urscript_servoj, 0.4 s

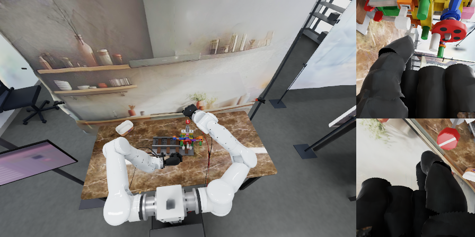R joints -21 -41 52 -115 -34 1 67, 501 -154 485, 17 29 -94, -97 -13 -21, 0, tips 23 -139 197, 22 -143 178, -24 -127 100, -12 -128 91, 9 -120 81. L joints -12 -78 68 -107 83 59 6, 369 -66 184, 69 -43 -59, -21 -89 40, 0, tips -2 144 192, -7 137 181, -28 125 101, -16 123 93, 2 118 87. Camera -116 -40 1262, 62 -4 -79, -9 -100 -2
servoj([-0.3751, -0.7235, 0.9114, -2.0068, -0.5998, 0.0135, 1.1688]) # right
rq_move(255) # right
set_thumb([0.023, -0.139, 0.197]) # right
set_index([0.022, -0.143, 0.178]) # right
set_middle([-0.024, -0.127, 0.100]) # right
set_ring([-0.012, -0.128, 0.091]) # right
set_little([0.009, -0.120, 0.081]) # right
servoj([-0.2087, -1.3645, 1.1849, -1.8726, 1.4561, 1.0345, 0.0970]) # left
rq_move(255) # left
set_thumb([-0.002, 0.144, 0.192]) # left
set_index([-0.007, 0.137, 0.181]) # left
set_middle([-0.028, 0.125, 0.101]) # left
set_ring([-0.016, 0.123, 0.093]) # left
set_little([0.002, 0.118, 0.087]) # left

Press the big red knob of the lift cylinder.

set_index([0.022, -0.144, 0.178]) # right
servoj([-0.0558, -1.3946, 1.1001, -1.7677, 1.8443, 0.9795, -0.3034]) # left
